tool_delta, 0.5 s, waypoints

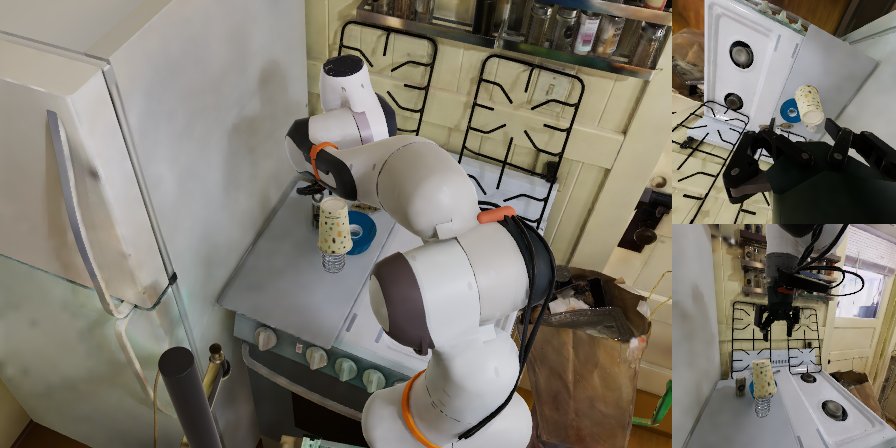R 38 976 951, 6 99 11, -100 6 4, 86. Camera 1262, 0 75 66, 100 0 0

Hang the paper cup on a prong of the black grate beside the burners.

R475549517501500501500
